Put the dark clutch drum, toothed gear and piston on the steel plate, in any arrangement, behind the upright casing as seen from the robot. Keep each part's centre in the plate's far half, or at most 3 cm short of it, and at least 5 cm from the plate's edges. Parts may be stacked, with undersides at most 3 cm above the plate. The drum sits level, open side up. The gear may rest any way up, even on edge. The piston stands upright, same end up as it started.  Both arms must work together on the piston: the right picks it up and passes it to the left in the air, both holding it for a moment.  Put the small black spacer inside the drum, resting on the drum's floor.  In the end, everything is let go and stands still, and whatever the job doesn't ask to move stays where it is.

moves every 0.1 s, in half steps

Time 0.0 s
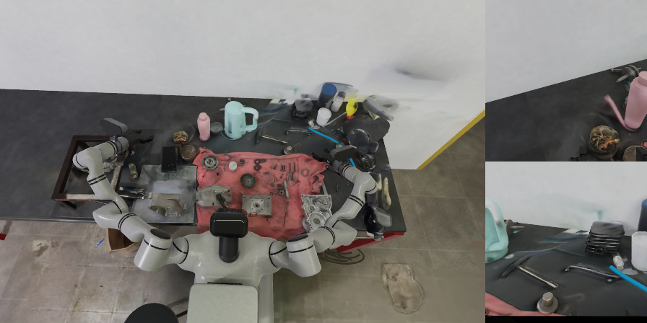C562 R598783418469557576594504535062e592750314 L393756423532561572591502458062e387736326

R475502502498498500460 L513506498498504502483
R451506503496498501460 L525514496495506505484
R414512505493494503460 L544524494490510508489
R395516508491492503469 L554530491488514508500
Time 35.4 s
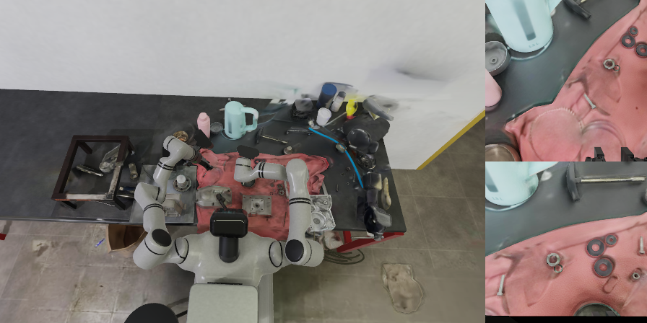C562 R512802394510593536596500472010e551708350 L464791401530593523562499421025e417743344

R500522500
R498536498
R498544498
R498542498
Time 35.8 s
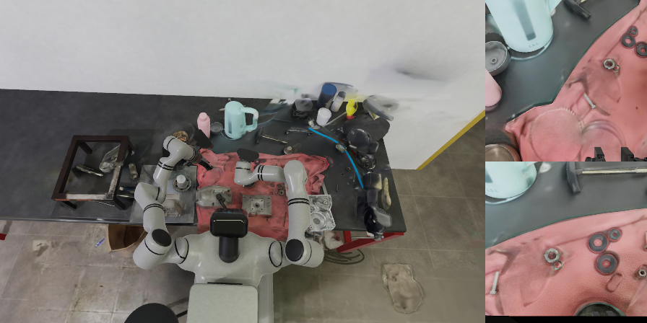C562 R512809394510593536596500472010e550712350 L464791401530593523562499421025e417743344

R498534498
R498520500
R500514498
R500506500
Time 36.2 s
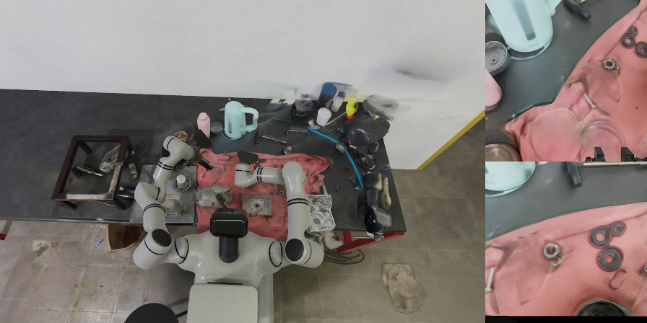C562 R512813394510593536596500472010e550714350 L464791401530593523562499421025e417743344

hold
R498500500500502500514
R498498502500502500509
R500498502500500500507
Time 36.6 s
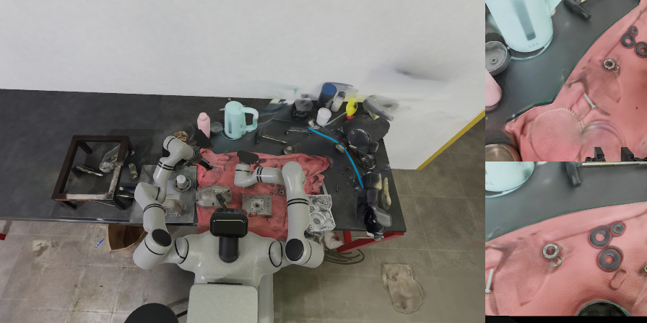C562 R512813394510593536596500471019e550714350 L464791401530593523562499421025e417743344

Re502510500
R498486498
R499474496
R499446496 L516504499500496500500
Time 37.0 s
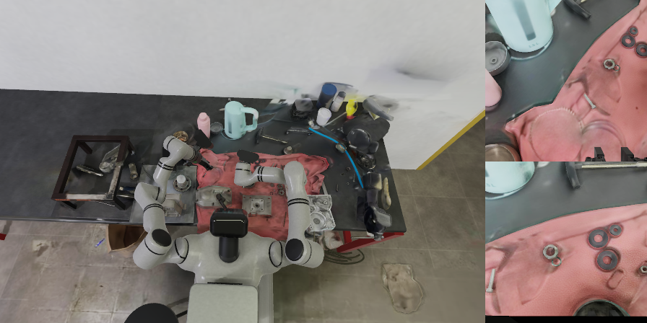C562 R512809393510593535596500471019e552713350 L464792401530593523563499422025e418743344

R497422495 L531506495500494500500
R520414503508488499500 L561508490502492500500
R543416512514476500500 L575512491502486500500
R575438523520468500500 L598516485500484498500
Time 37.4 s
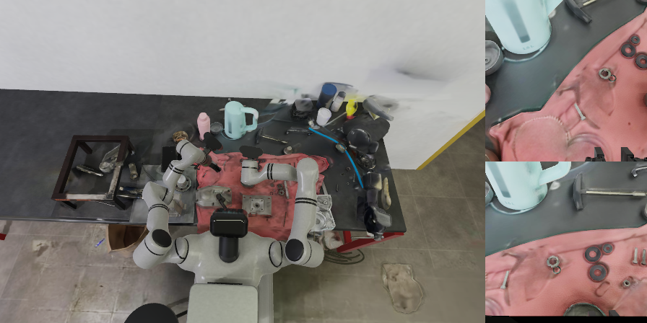C562 R516793393505591542599502485019e562703348 L475794399526593526570500429025e426745345

R588456530524462500500e638486453 L611518483500482498500
R599470526524460500500e648496433 L615518482502484500500
R601470528526460503500 L609522481500484500500
R589474524522466502500 L588526485500490498500
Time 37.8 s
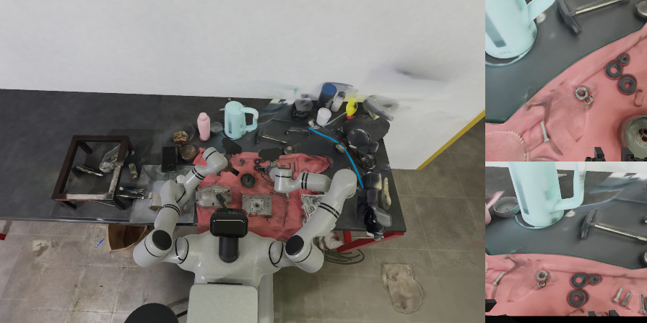C562 R533787398488582556598502517019e588700335 L496798396523593530579500439025e441746345

R580476520518472501500 L569528490500496500500
R554482514512480500500 L541524495e515490505
R543488510510488500500 L529516497e499488508
R519494505506494501500e518500477 L510506504
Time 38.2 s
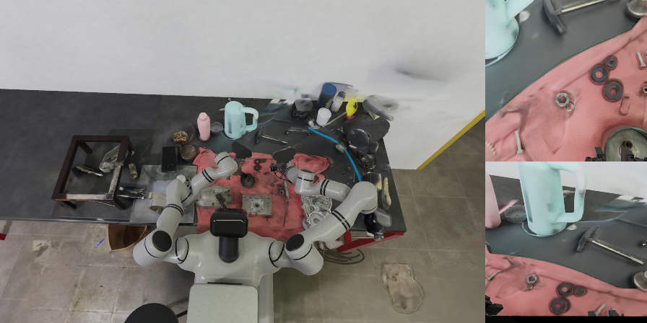C562 R543784400480577561595500532019e599697323 L504803395522593529580500440025e445745345

R512500502 L503500505
hold
hold
hold
L500512500
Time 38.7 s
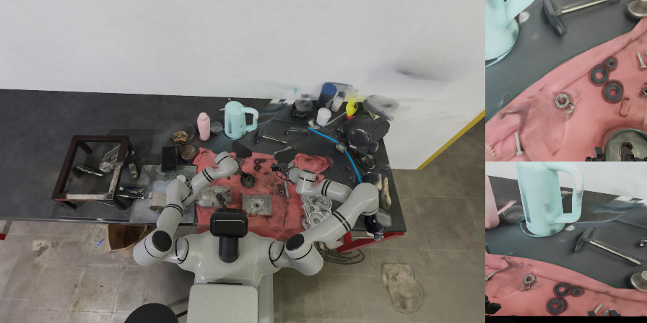C562 R544784401480576561595500531019e600697322 L504803396522593530580500440025e445745345

L500528500
L499538496
L499538496e484508497
L501528496e481500503
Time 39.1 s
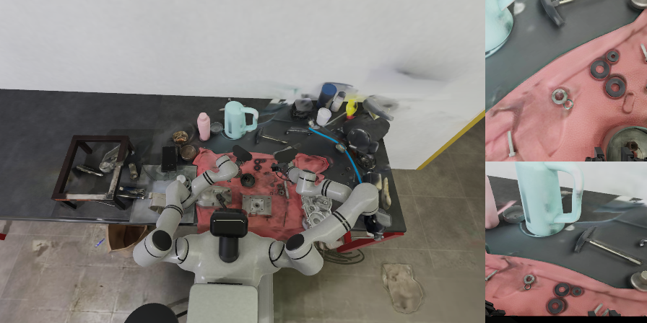C562 R544784401480576561595500531019e600697322 L505810395522593530580500440025e444747344

L498514502
L497506504500500498475
L496506499500500500475
L498502500500500500486
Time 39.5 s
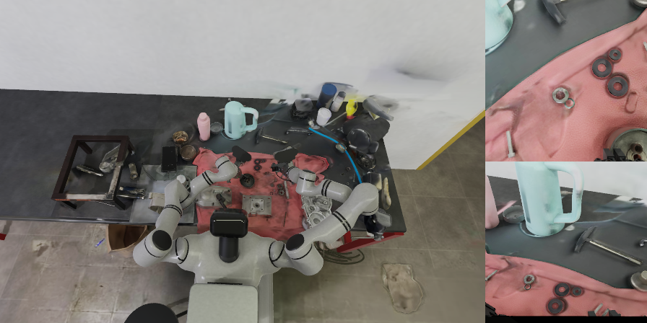C562 R544784401480576561595500531019e600697322 L504811395523593530580500440005e443747344

L498502500500500500495e491492506
L498502500500500500495e491492506
L498502500500500500495
L498490500
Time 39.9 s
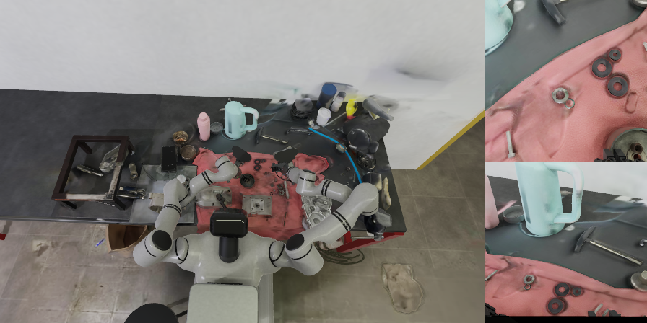C562 R544784401480576561595500531019e600697322 L504811395523593530580500440005e442746345

L496480499
L496466501
L495456503
L497470504
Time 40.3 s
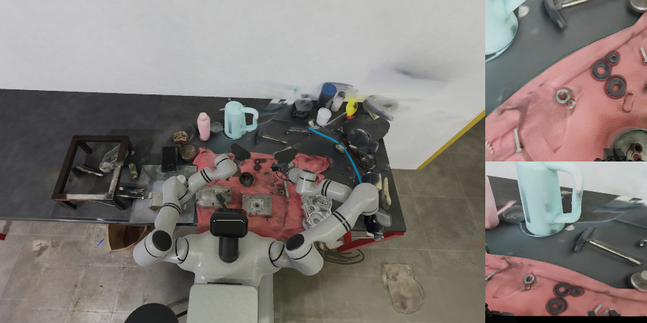C562 R544784401480576561595500531019e600697322 L503805395522593530580500440005e441744346

L502488502e493486507
Le495492505
L501494504
L501496504
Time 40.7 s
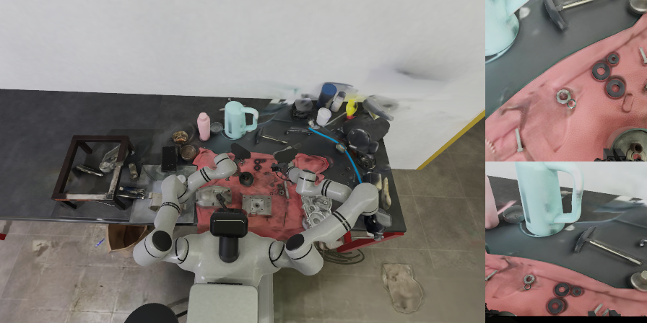C562 R544784401480576561595500531019e600697322 L503805395522593530580500440005e440742347

L502496502
L502496502
L502496502
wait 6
L491498503
L481494505
L460488509
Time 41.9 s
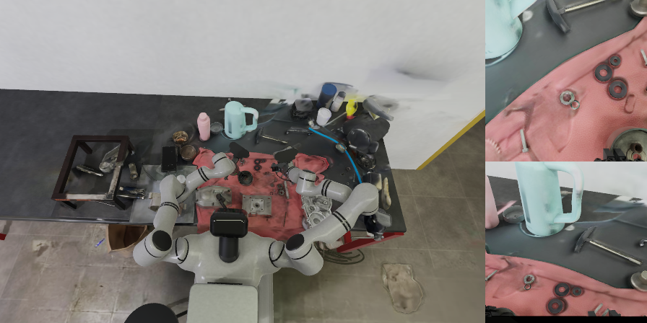C562 R544784401480576561595500531019e600697322 L501803396523593530579500439005e438742347

L445484513
L420478518500500500495
L405474522
L385470529498500502495
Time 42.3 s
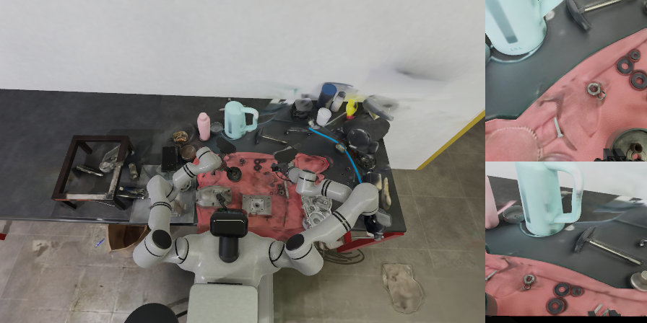C562 R544784401480576561595500531019e600697322 L485798399524592530578500438005e426741347

L377466527
L370468526500500500495
L368474521
L365484517
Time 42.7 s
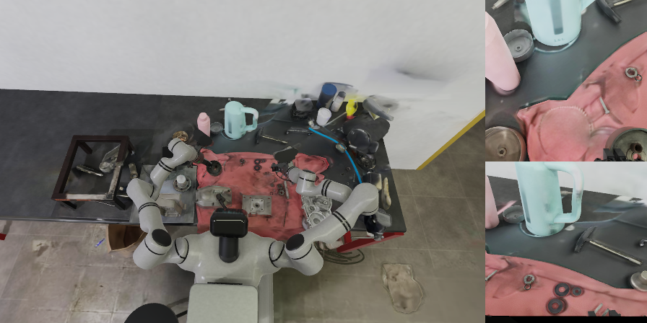C562 R544784401480576561595500531019e600697322 L460792404525592529577500436005e410737344

L366488513498500502495
L365496507
L367498503
L368502491500498500495
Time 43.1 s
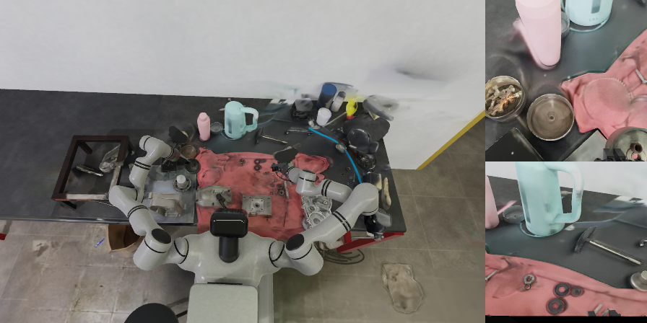C562 R544784401480576561595500531019e600697322 L434791406524593529576500435005e397734337

L369502485500500500495
L375506462
L382506445498500500495
L394514422
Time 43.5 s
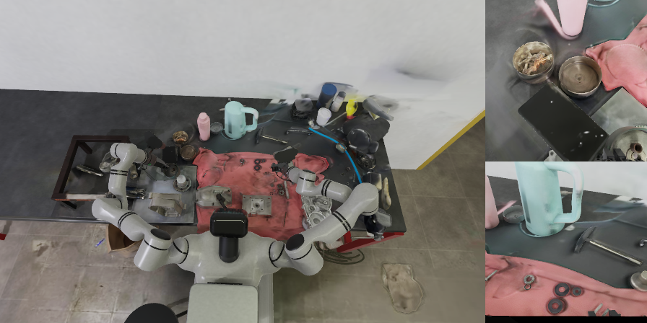C562 R544784401480576561595500531019e600697322 L410791398525592529574501433005e386733325

L402518412
L438544414
L465568425
L492574456
